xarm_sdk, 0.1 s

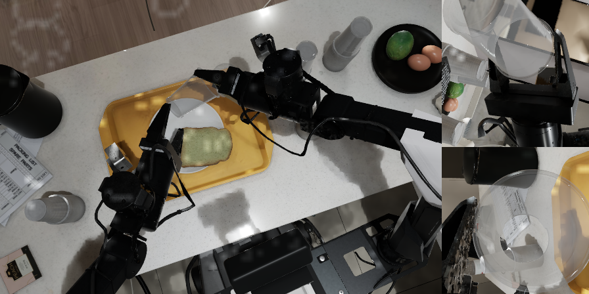R 463 -42 258, 68 61 -40, -16 -42 -90, 66. L 412 49 271, 77 -59 -23, 30 1 95, 90. Camera 239 30 865, 16 -7 -99, -40 -92 0
right.set_servo_cartesian([462.5, -42.3, 258.2, -114.2, -10.8, -43.3])
right.set_gripper_position(558)
left.set_servo_cartesian([412.1, 48.6, 271.1, 103.8, 10.8, 55.0])
left.set_gripper_position(758)

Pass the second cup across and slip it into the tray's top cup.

right.set_servo_cartesian([474.5, -60.3, 255.7, -118.9, -18.3, -40.0])
right.set_gripper_position(542)
left.set_servo_cartesian([398.6, 30.6, 269.0, 104.2, 10.3, 55.6])
left.set_gripper_position(768)
